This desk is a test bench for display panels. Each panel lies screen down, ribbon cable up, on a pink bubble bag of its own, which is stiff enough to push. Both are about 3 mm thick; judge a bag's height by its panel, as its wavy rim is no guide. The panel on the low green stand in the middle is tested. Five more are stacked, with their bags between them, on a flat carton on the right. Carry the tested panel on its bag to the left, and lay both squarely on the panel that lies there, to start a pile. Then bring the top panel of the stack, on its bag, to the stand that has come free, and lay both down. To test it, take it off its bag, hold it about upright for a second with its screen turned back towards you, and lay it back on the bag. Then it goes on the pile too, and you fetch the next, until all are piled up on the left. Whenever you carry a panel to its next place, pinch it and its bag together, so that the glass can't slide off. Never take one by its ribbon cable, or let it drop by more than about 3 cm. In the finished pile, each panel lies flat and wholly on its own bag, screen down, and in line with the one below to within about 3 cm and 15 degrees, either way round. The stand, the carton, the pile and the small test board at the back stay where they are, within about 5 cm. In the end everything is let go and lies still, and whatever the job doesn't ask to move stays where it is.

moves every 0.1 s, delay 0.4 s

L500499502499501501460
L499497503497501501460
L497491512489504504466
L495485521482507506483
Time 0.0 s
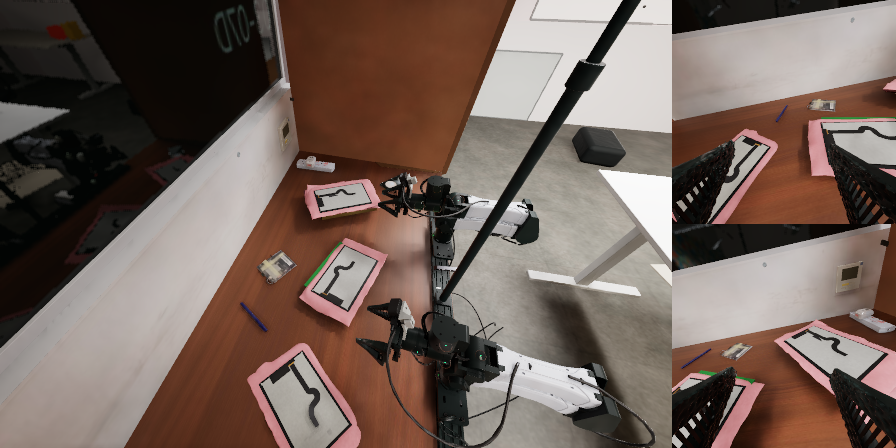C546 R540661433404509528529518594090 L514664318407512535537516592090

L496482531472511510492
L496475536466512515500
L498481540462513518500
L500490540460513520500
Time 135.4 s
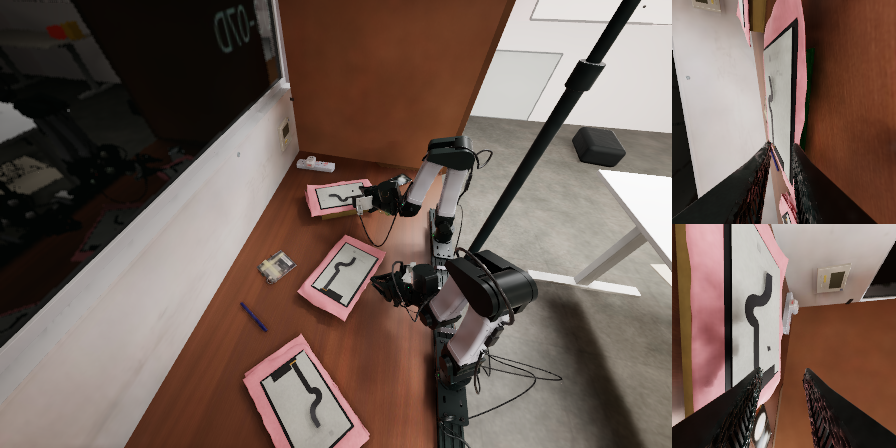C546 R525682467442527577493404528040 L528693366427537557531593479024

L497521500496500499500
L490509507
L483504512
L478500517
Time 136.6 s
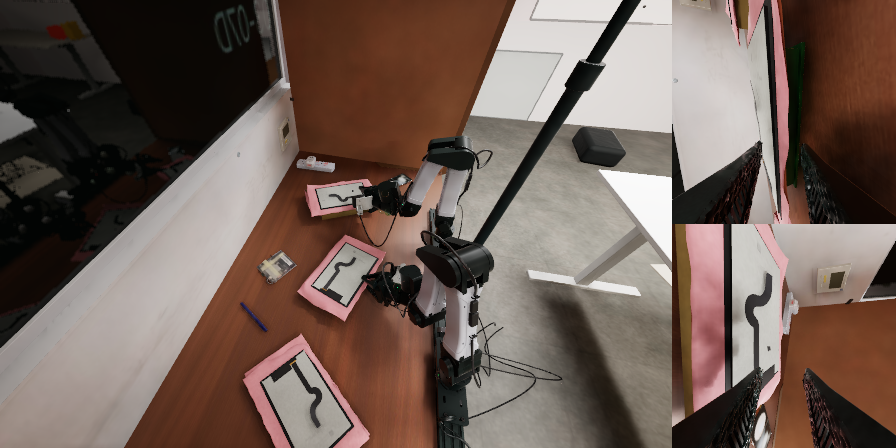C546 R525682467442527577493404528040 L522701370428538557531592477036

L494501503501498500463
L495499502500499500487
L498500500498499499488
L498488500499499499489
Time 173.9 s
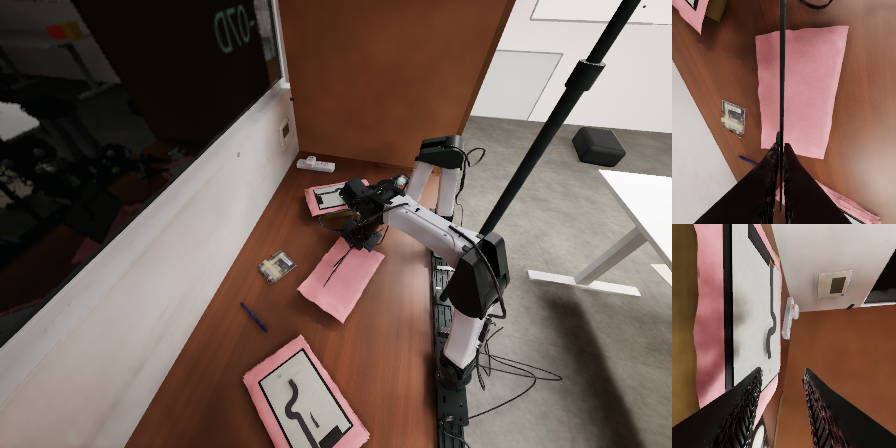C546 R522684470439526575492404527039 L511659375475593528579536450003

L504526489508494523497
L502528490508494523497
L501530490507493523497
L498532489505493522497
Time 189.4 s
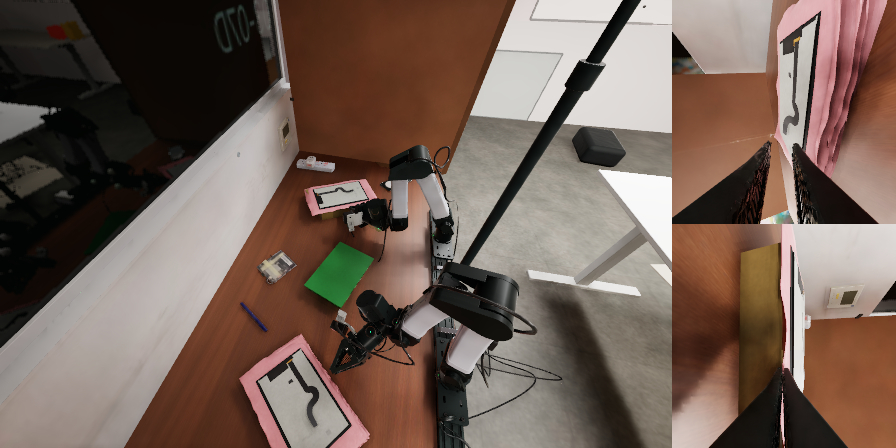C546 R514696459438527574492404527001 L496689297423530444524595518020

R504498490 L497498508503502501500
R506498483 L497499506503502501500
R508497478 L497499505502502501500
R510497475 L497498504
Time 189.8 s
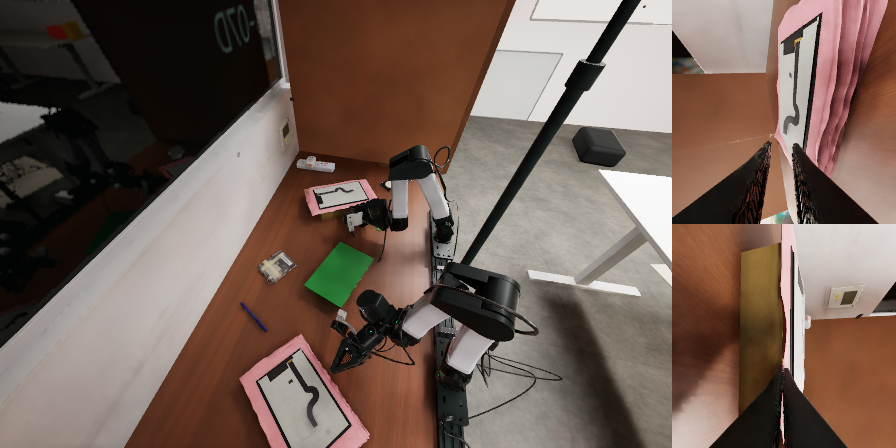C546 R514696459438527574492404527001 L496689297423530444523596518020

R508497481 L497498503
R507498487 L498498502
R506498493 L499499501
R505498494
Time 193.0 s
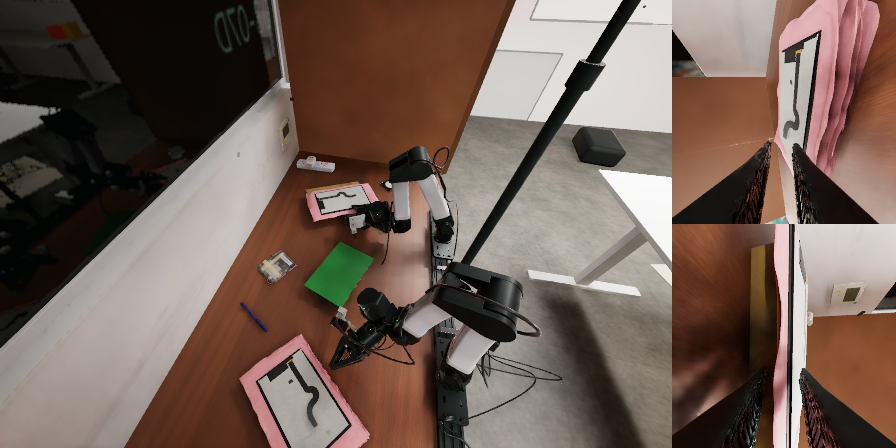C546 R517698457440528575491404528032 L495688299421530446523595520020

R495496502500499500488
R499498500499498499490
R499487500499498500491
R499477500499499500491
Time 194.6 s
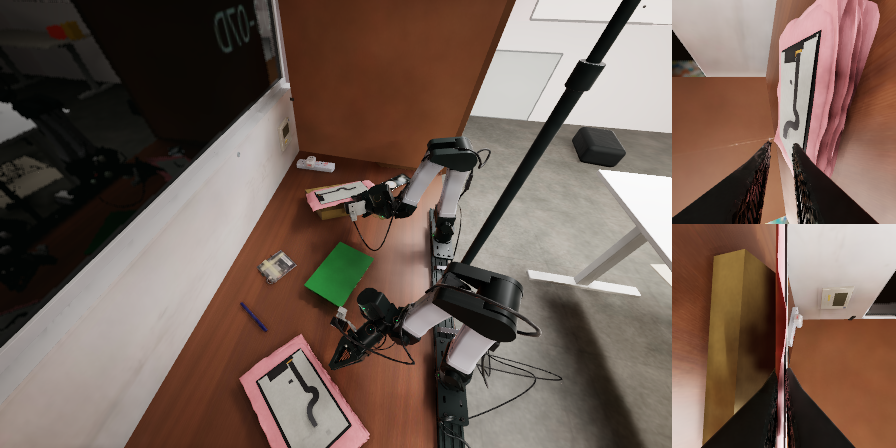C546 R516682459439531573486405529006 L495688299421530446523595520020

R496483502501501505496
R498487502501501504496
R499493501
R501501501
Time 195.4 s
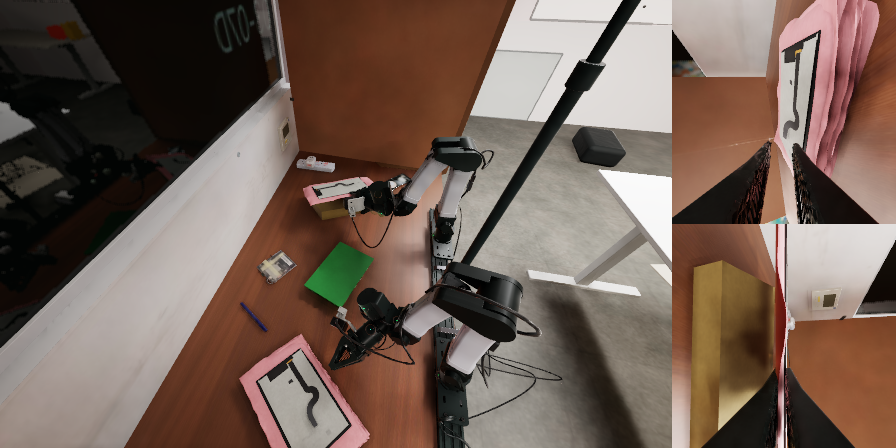C546 R514677459437527573491404528005 L495688299421530446523595520020

R501502501
R501502500
R501502500
hold
hold
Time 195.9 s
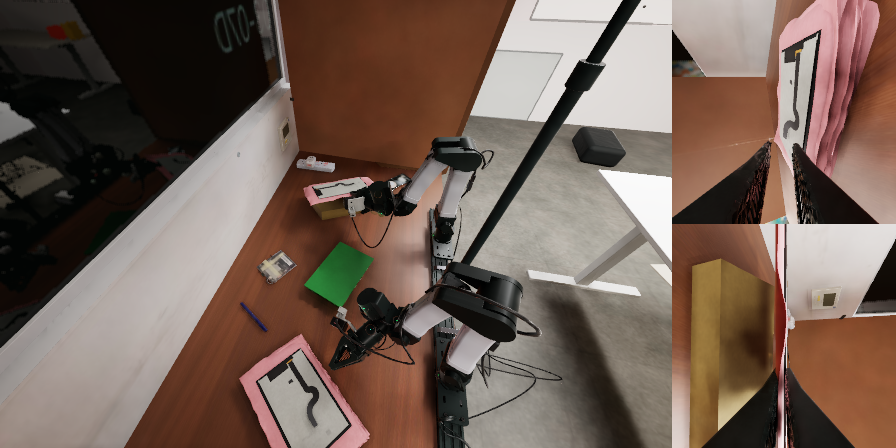C546 R514677459438527574491404527005 L495688299421530446523595520020

R500502500
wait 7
R499500496
R497499492500498500496
R491496473499493499496
R485494454498488499496
R481487429497483501496
R480477417496481505496
R488476410495480506496
R495479409494481505496
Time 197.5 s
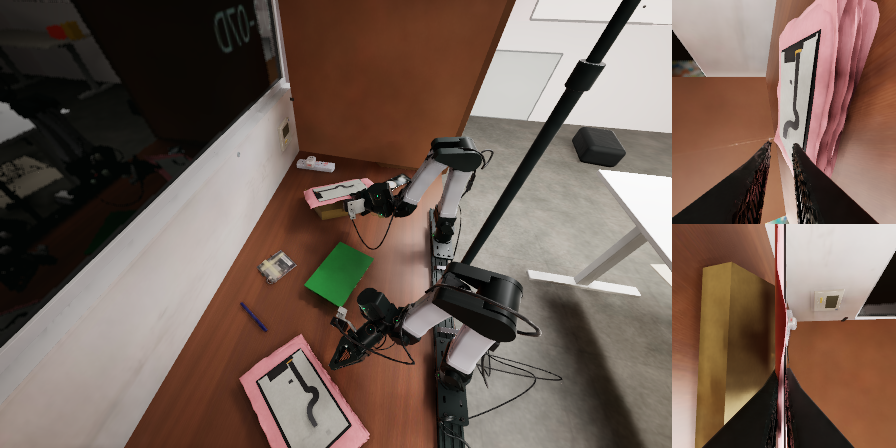C546 R514679455437530572486405527005 L495688299421530446523595520020

R506484411493481504496
R512485411492481504496
R521487416492482504496
R525490419491483504496
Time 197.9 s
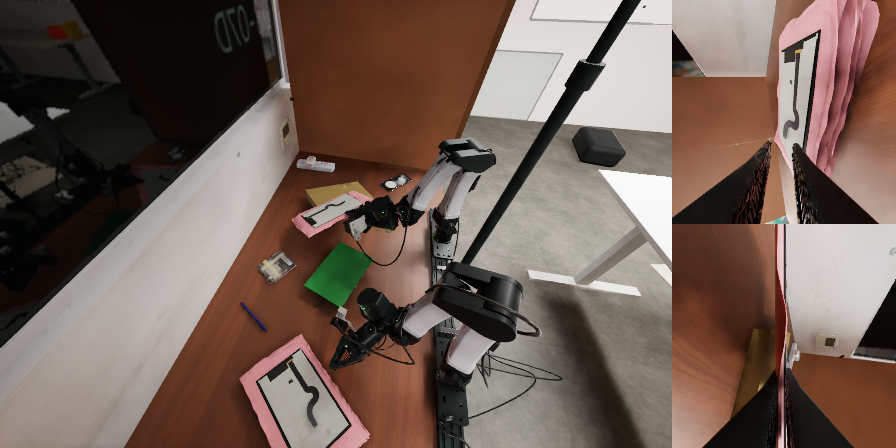C546 R508677426421534552476406524005 L495688299421530446523595520020

R526497436492487504496
R523504450492490504496
R515512473495496502496
R510519488
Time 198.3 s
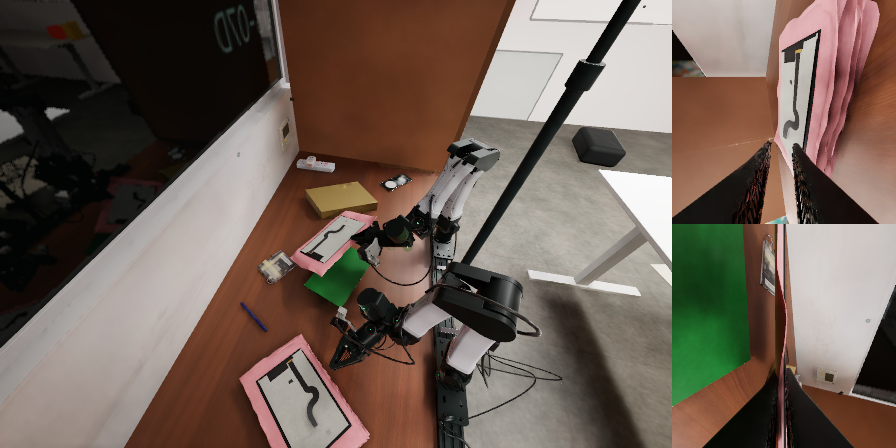C546 R513676394411537528467408519005 L495688299421530446523595520020

R506516500
R506512503
R507508504
R507507504
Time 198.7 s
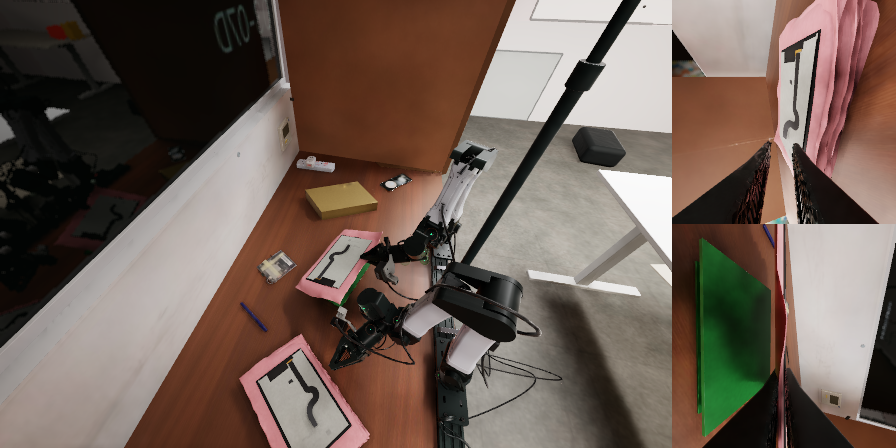C546 R519678377407536513467408521005 L495688299421530446523595520020

R507507504
R507507504
R507507504
R506506503
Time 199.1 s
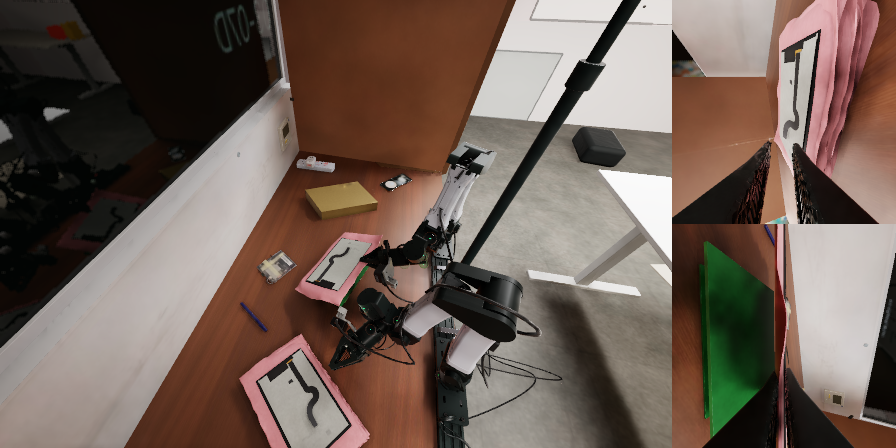C546 R519680377407535513468408522005 L495688299421530446523595520020

R503503502
R502502501
hold
hold
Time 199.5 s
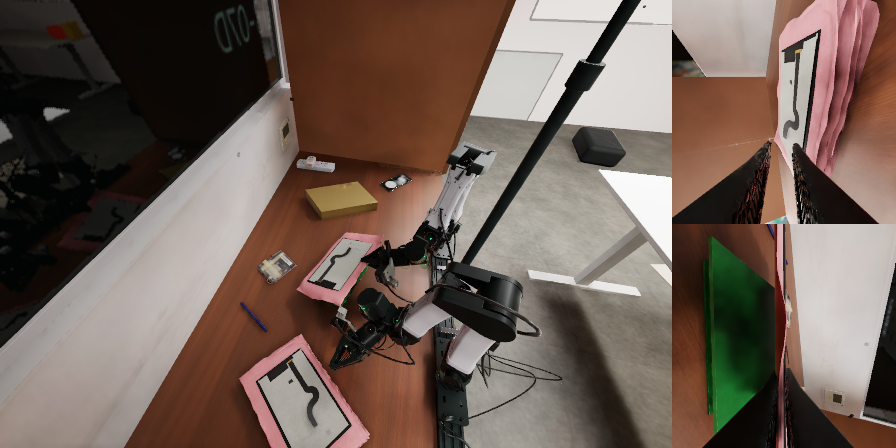C546 R520681377408536514468408522005 L495688299421530446523595520020

hold
hold
R500503500
R499507501
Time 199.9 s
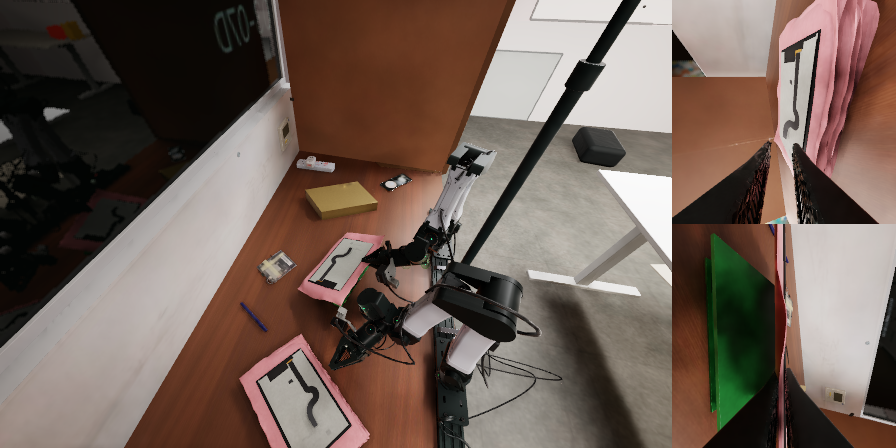C546 R520681378408536514468408522005 L495688299421530446523595520020

R499512500500499500519
R500515500500499500519
R503521499501499499513
R506527498
R508531497
R508532497
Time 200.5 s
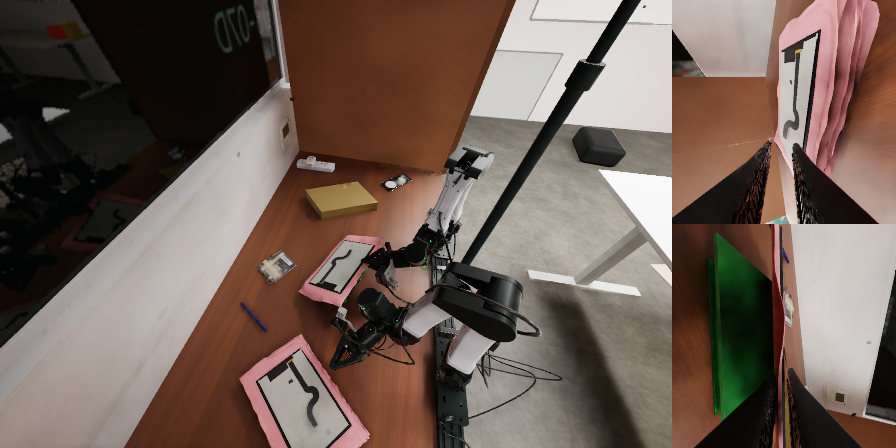C546 R520684377407535514469408523016 L495688299421530446523595520020

R505523498 L499499500
R504515499 L499499501
R506507496 L493498510501504496500
R510506493 L486496520502507493500
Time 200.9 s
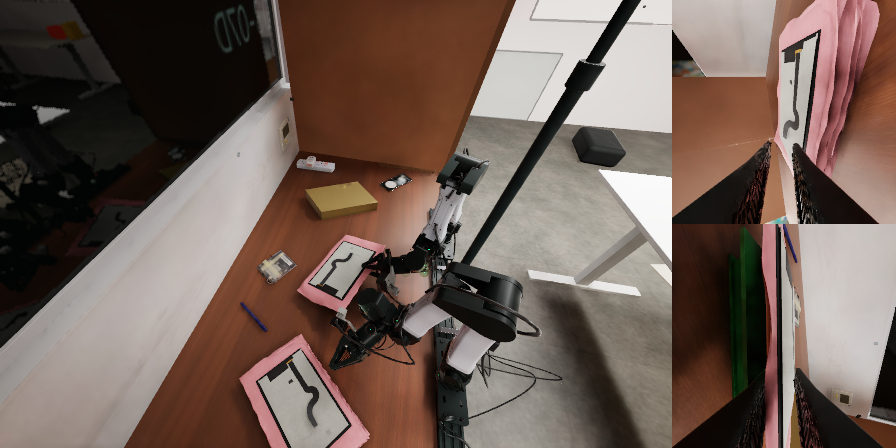C546 R522692376407535513468408522022 L495688299421530446523595520020

R516507489499500499500 L471488546506516489500
R521508487498500498500 L458479569511523487500
R520504486494501495500 L456478586513528482500
R516499484489502492500 L459481594514532478500
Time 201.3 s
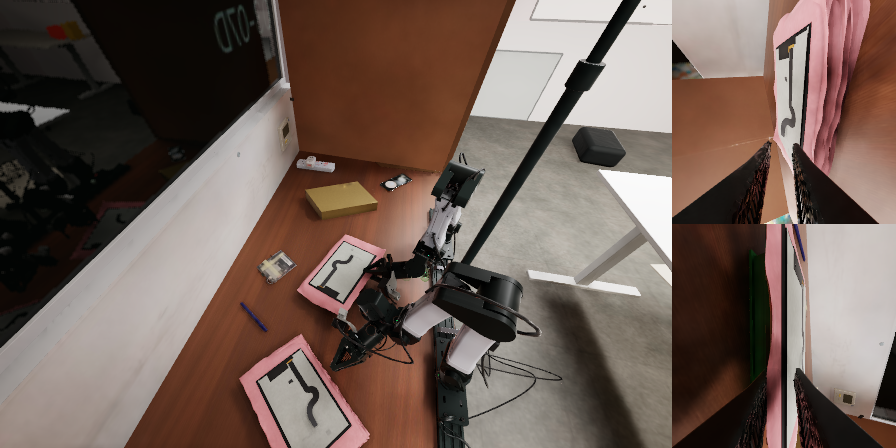C546 R524697376407535514468408521022 L496690299423533446529594516020

R508488484484503495500 L468487599514534476480
R501481481481503499500 L477495600513535473480
R502476490485501499477 L489501600511536471500
R504471497490500499477 L495502600512536471500
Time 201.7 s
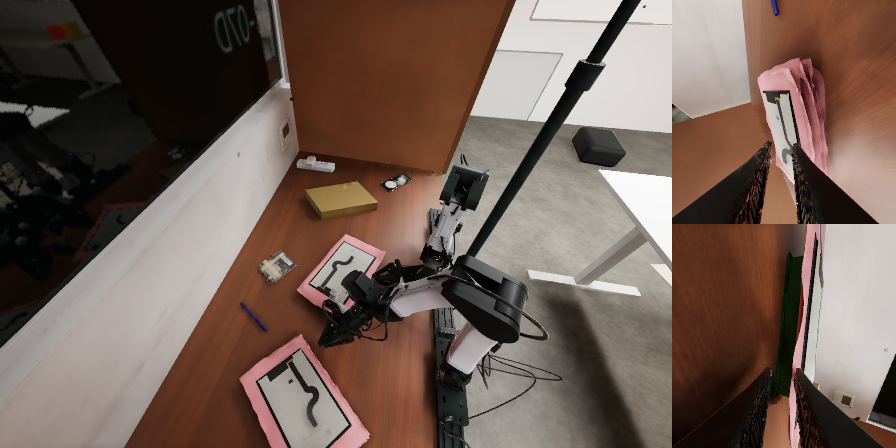C546 R533702374411542515459410513022 L486688317423552463552585510020

R501467507491501497495 L503503598513537471500
R498472517493502495500 L510505596513537471500
R494484535493505489500 L518508593513537470500
R493496552495507484500 L523509591513537470500
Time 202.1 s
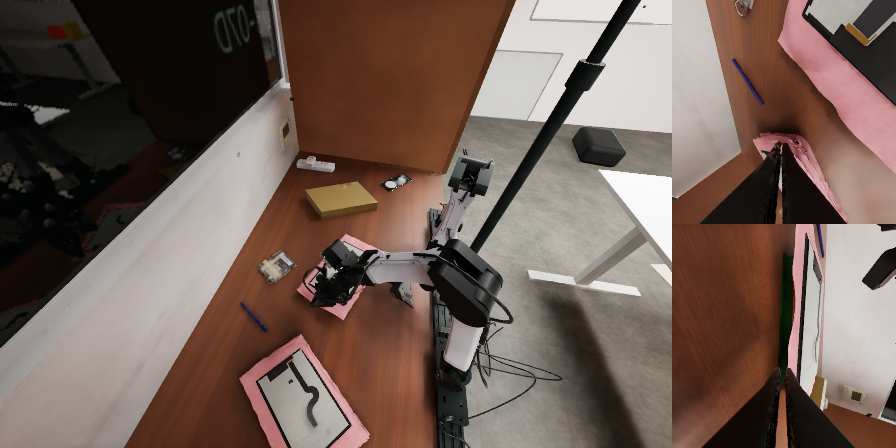C546 R535698374412546515458412523003 L480687345436577490577564496000

R498512555497506482500 L525509580513534473500
R504522547497503482500 L525508571513531476500
R507524528498499484500 L520502551512523482500
R507519514499497488500 L514498537511517488500
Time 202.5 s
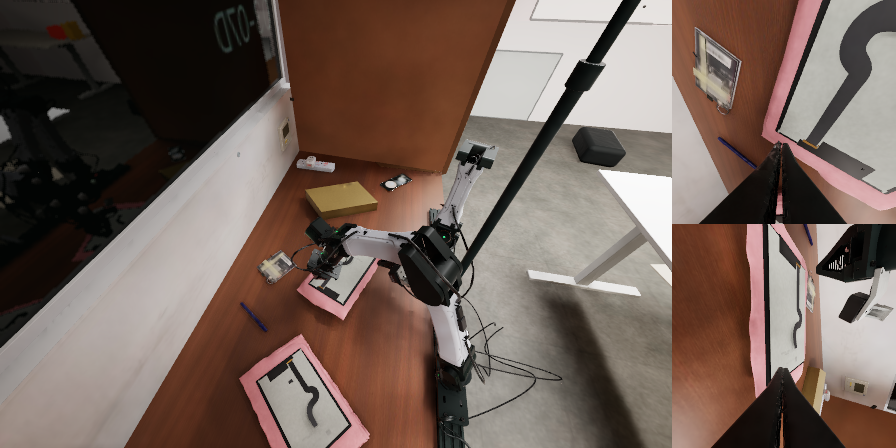C546 R534688383416551519456416531000 L482692371466593512589536472000

R504510501498495492500 L509493522508510493500
R503506499498496495500 L505492515507507496500
R503504498498496496500 L504493511505505497500
R503503498499497497500 L504494509504504497500
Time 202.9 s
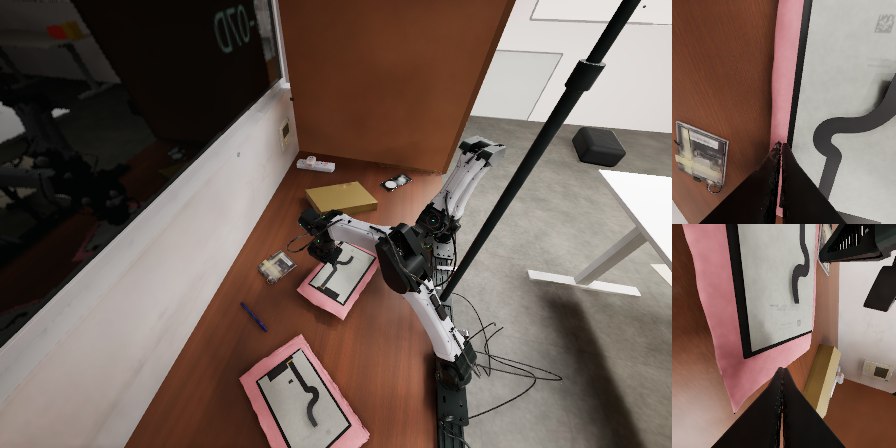C546 R534693400426562526448423537000 L488697390494597523585517451000

R502502498499497497500 L503495509504503498500
R502502499499497497500 L502495508504503498500
R501502499499498498500 L503496506503503498500
R501502499 L502497504502502499500
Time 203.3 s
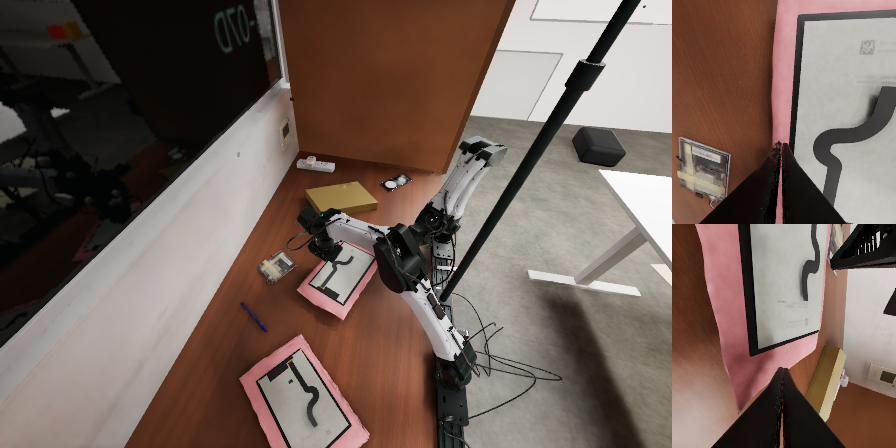C546 R535694400428565525445425537000 L489697392498596526584516448000

R501502500 L501499502
hold
hold
hold
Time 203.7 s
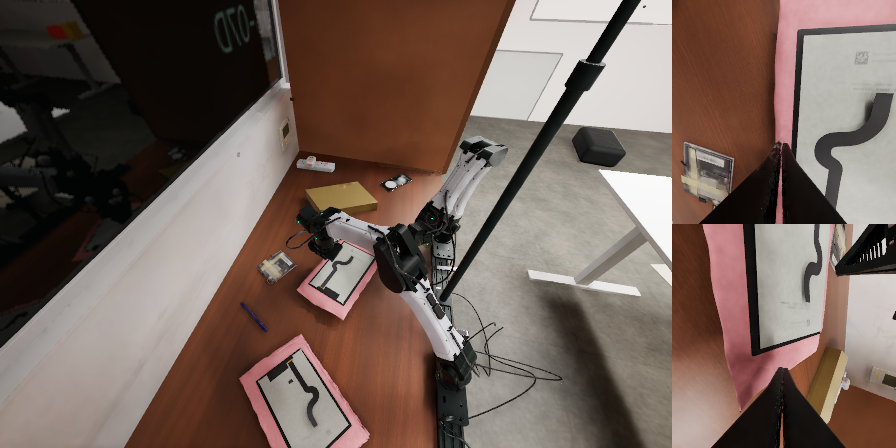C546 R535694400428566523444426537000 L490695394500596529583517446000

hold
R500501501 L499502500
R499503501 L499504501
R497508503 L499509502
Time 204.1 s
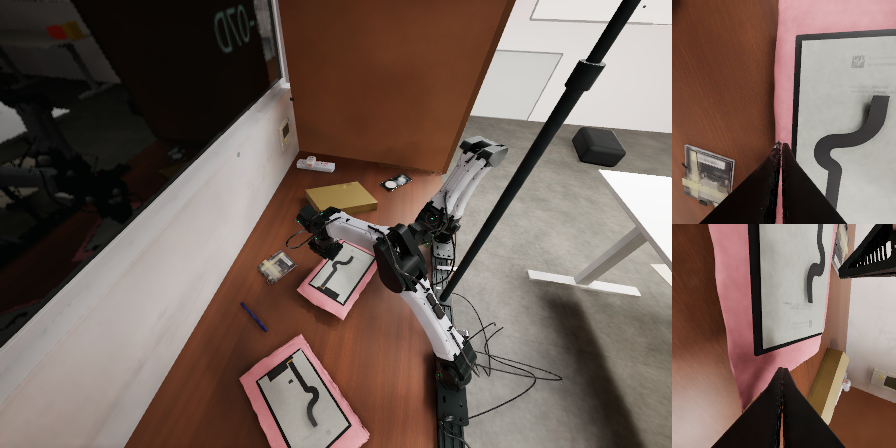C546 R535695400429567522443427536000 L490695394500595530582517446000

R495513504 L499514503
R496517505 L499513503
R498517504 L499511502
R499511502 L500507500
R500506500 L500506499
R501506501 L501505498
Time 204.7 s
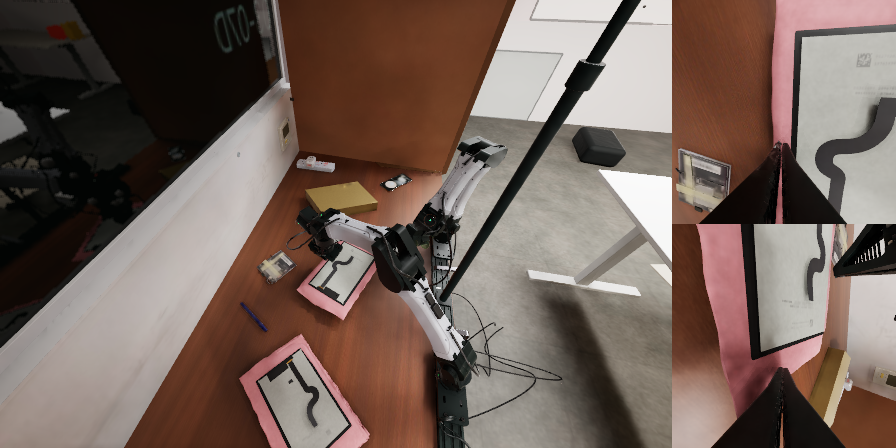C546 R534697401428566522444426538000 L490698395501596529582516445000

R501506501 L502505497
R501506500 L508506493
R501506500 L515506489
R502505500 L522503484
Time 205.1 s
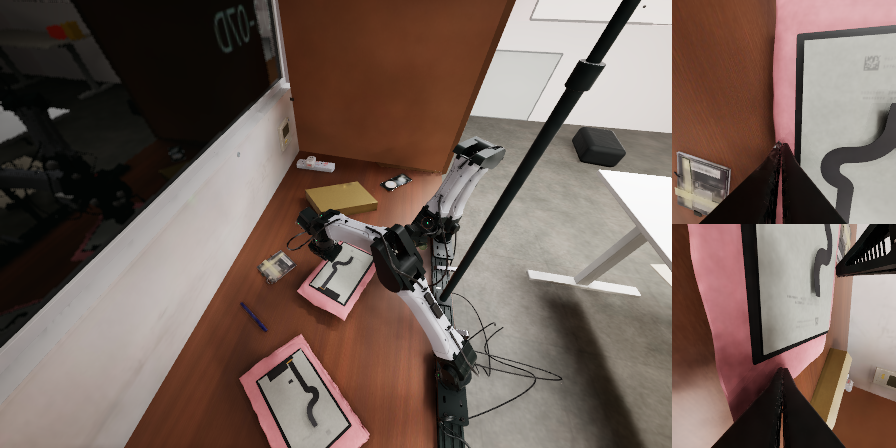C546 R533699402428565523444425537000 L490699395501595530582517445000

R502505500 L528504479497500497500
R502505500 L531504478496500497500
R502505500 L528504479497499497500
R502505500 L523504482497499497500
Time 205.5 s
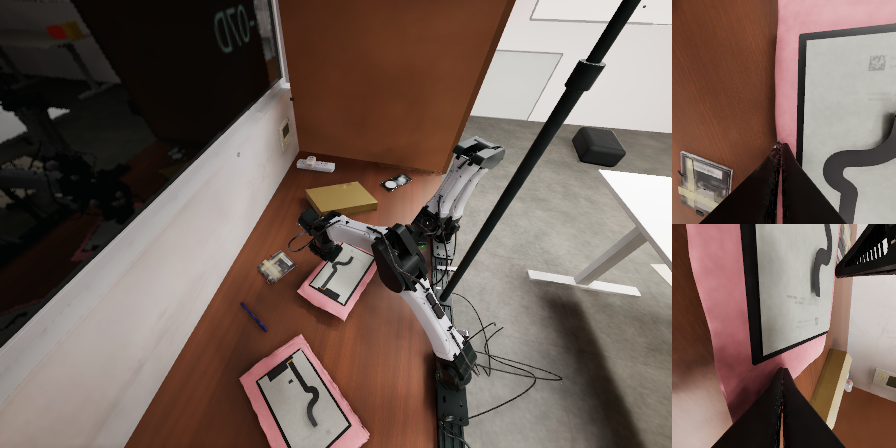C546 R533699402428565523444425537000 L490699396498595532581520446000

R502505500 L519504485497499497500
R502505500 L514504488497499497500
R502505500 L512503489497498498500
R502505500 L512503490497498498500
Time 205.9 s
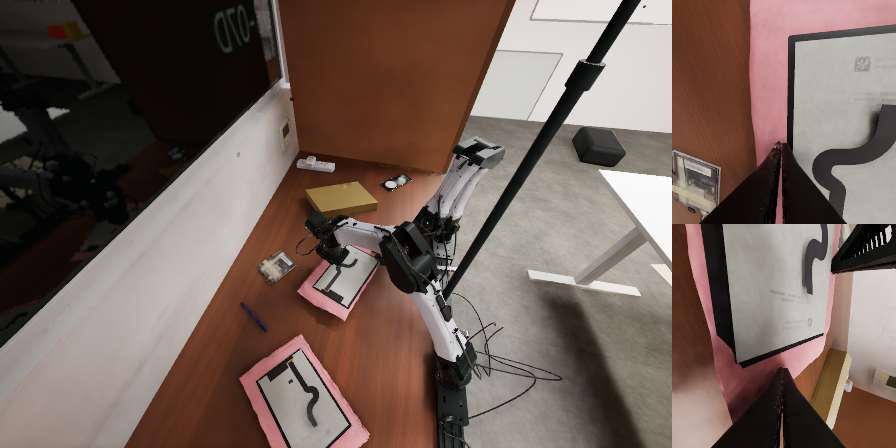C546 R533699402428565523444425536000 L496699392499595533581520445000

R502505500 L512502490497498498500
R502505500 L511503490497499497500
R502505500 L511502490497499498500
R502505500 L509503492497499498500
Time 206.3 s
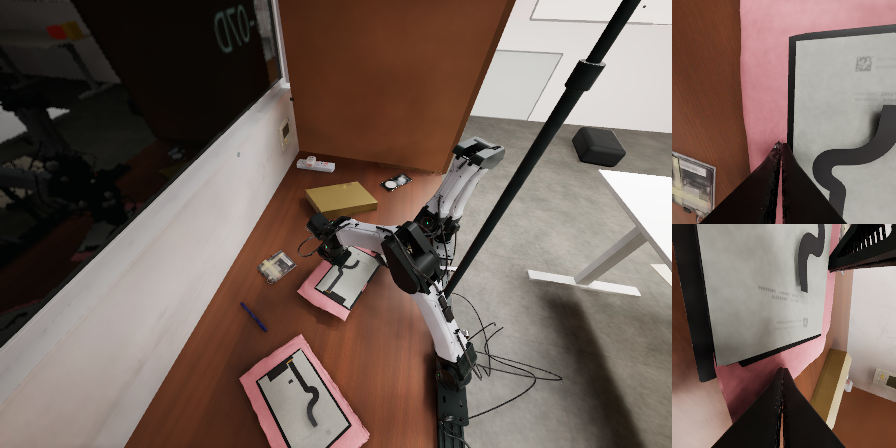C546 R533699402428565523444425536000 L497699391499595532581520445000

R502505500 L506503494498499498500
R502505500 L503502496
R502505500 L502502496
R502505500 L502502497
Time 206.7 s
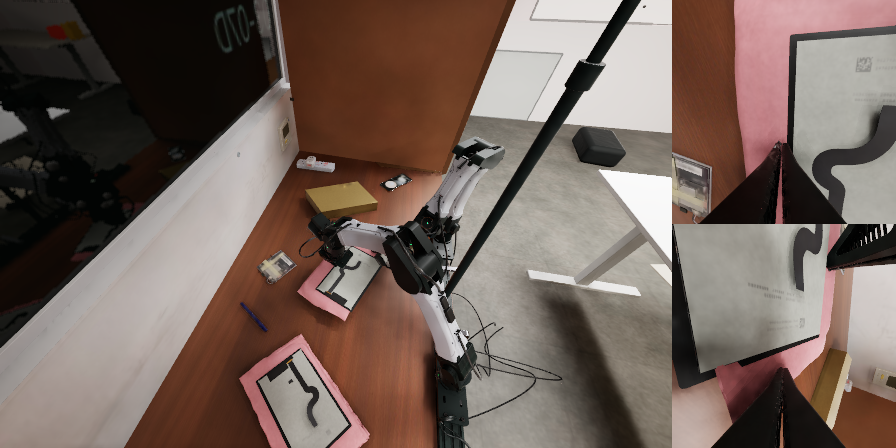C546 R533699402428565523444425536000 L499699390499595532581519445000

R502505500 L501502498
R502505500 L500502498
R502505500 L500502499
R502505500
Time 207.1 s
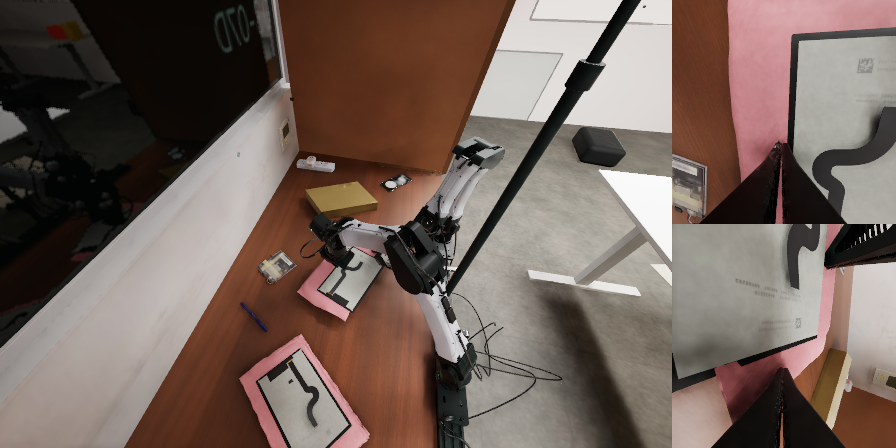C546 R533699402427565523444425536000 L500699389500595531582518445000

R502501500 L495501502
R502497500 L491501505
R500487503 L484501511
R496478504 L475502518
R482470515499499504500 L471498522503500503500
R467463524499497509500 L468495523504500505500
R462459541502494511540 L473485519506500507500
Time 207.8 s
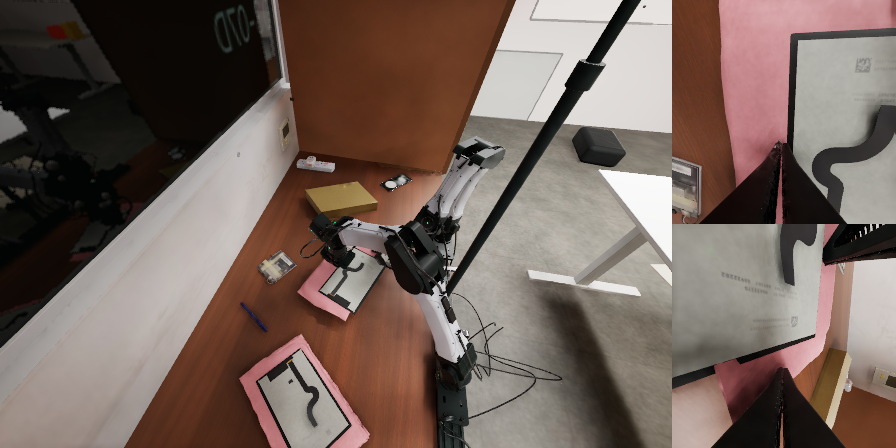C546 R533699403428566524443426536000 L501699388502596528582514445000

R465460551506490510540 L480475512507500508500
R476463557508486509540 L493465502509499514500
R485467556509483508540 L502455495512498521500
R497470552509481508540 L513449484514497527500
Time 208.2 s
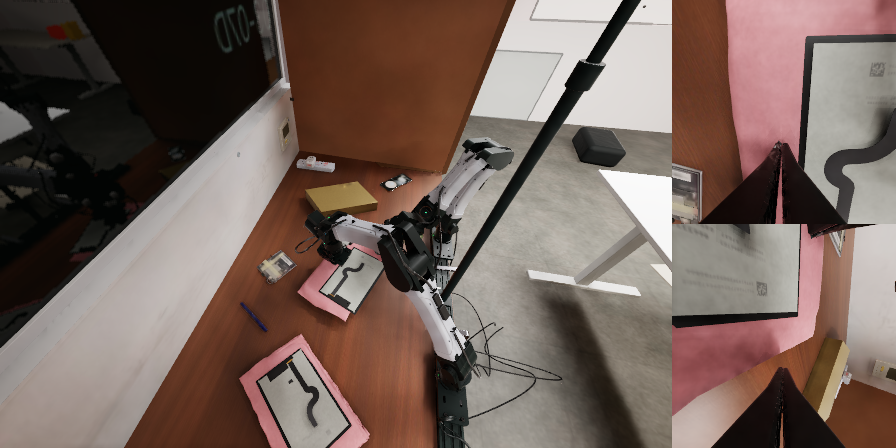C546 R530694413429566527446426539009 L498699390506597525582510444000

R505473548509480508521 L519448483517497531500
R513473539509480509505 L524458478516496531500
R517474532509479511500 L524469474515495530500
R514476518508480510500 L523480473514494530500
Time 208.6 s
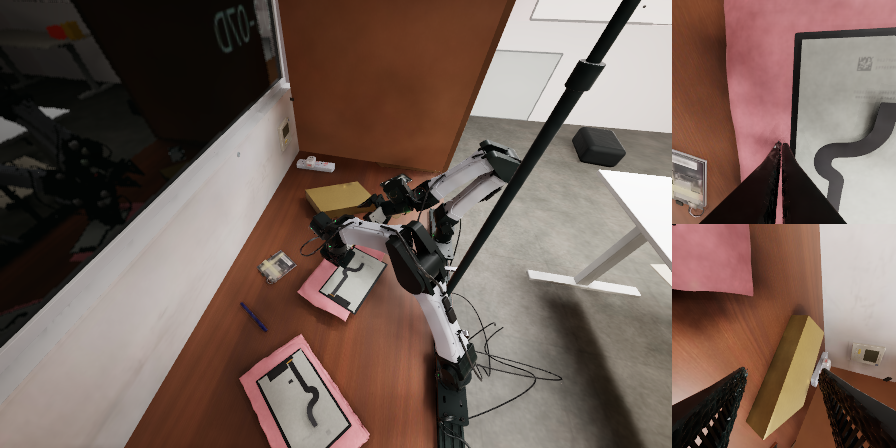C546 R525684439424557531454419536076 L501696387496595530581520445000

R509480506507482509500 L523485473514493530500
R500483495505485507500 L523491472514492530534
R497486493504489505500 L522496472514491530534
R495488493503492504500 L519502472513490528519
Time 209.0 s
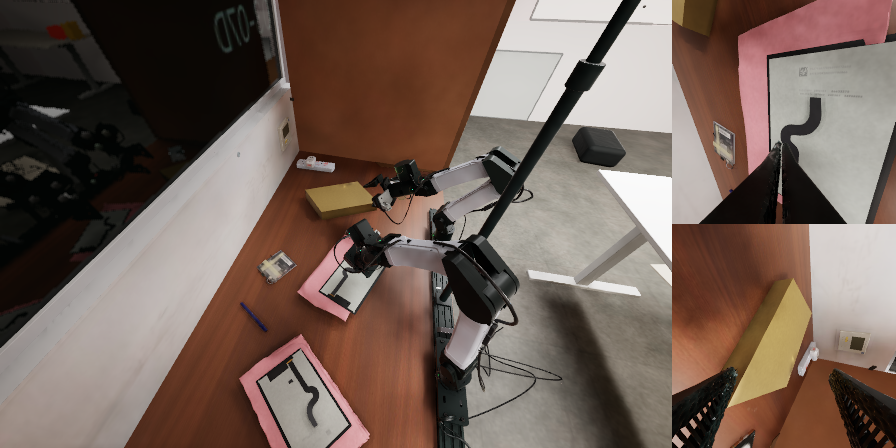C546 R533679459419551530457414528089 L514688378469583546570553452000

R496489496502495503500 L516506472512490527500
R496490497502497502500 L507503478509490520500
R496491499502498502500 L500504483504490514500
R496491500502498502500 L493495493503492510500
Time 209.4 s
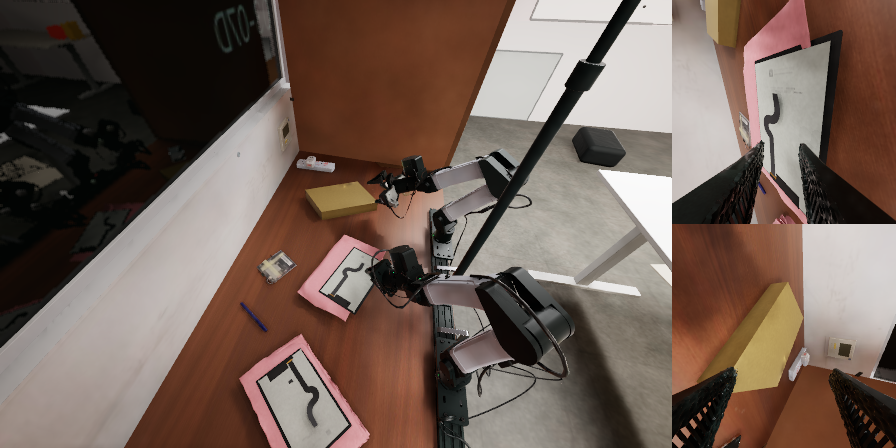C546 R536677460414546522458411520089 L527691369447562558551578463033

R497492501 L490489501504494507500
R497492501 L490485505504495505500
R497493502 L491484508505497505500
R498496502 L492484509505497504500
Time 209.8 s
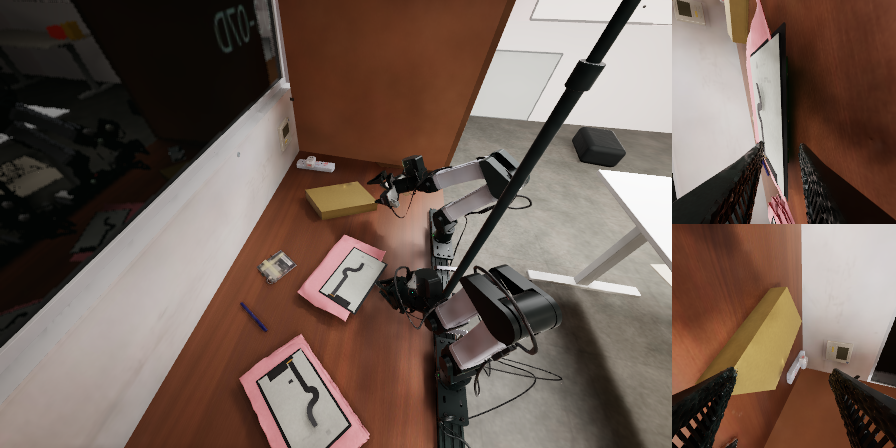C546 R535676459413545520459411519089 L533696361435547559537588471033

R499498501 L493484510506498504500
L493485510505498503500
L495487510505499503500
L496491508503499502500
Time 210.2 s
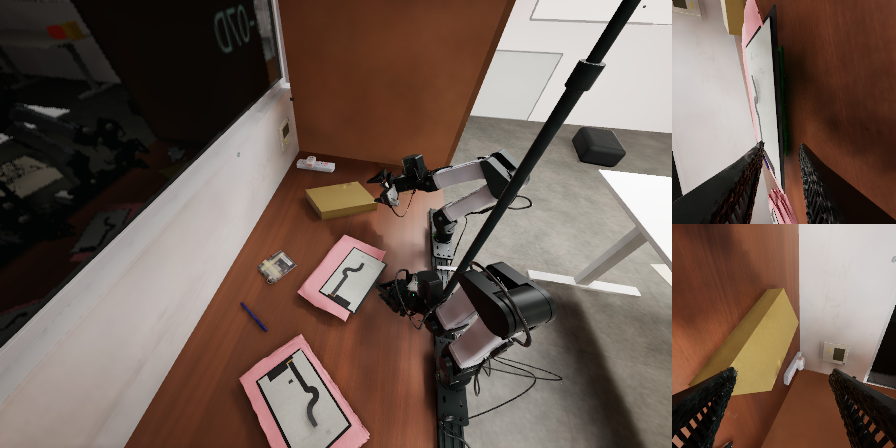C546 R535674459412543520459410517089 L533697359432546557536589471033

L498495505
L499498502
hold
hold
